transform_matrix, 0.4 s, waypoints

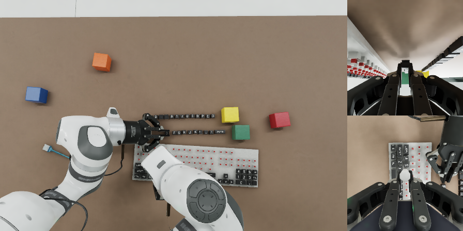R 369 63 135, 2 33 -95, 100 -7 0, 15. L 488 37 26, 0 -82 -57, 100 -1 1, 13. Camera 457 4 867, 11 0 -99, -1 -100 0
right matrix: 0.072 0.997 0.023 0.369 0.942 -0.075 0.326 0.063 0.327 -0.002 -0.945 0.135; gripper: 0.015
left matrix: 0.014 1.000 -0.005 0.488 0.571 -0.012 -0.821 0.037 -0.821 0.009 -0.571 0.026; gripper: 0.013

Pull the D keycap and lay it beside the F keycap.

right matrix: 0.063 0.998 0.024 0.373 0.937 -0.067 0.341 0.076 0.342 0.001 -0.940 0.128; gripper: 0.000
left matrix: -0.005 1.000 -0.001 0.489 0.577 0.002 -0.816 0.032 -0.816 -0.004 -0.578 0.015; gripper: 0.000
